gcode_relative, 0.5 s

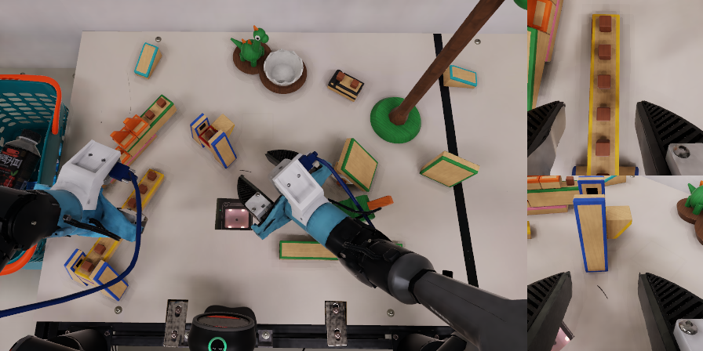R 307 -10 67, 63 63 -46, 71 -71 0, 54. L 228 225 82, 21 -8 -97, -38 -93 -1, 58. Camera 117 -22 690, 28 1 -96, 1 -100 0

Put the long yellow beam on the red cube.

T1 G91 G1 X5.9 Y14.2 Z-12.6 A-1.4 B1.2 C1.1 S53.9
T2 G91 G1 X0.3 Y-0.1 Z0.3 A-0.1 B0.0 C0.2 S57.0
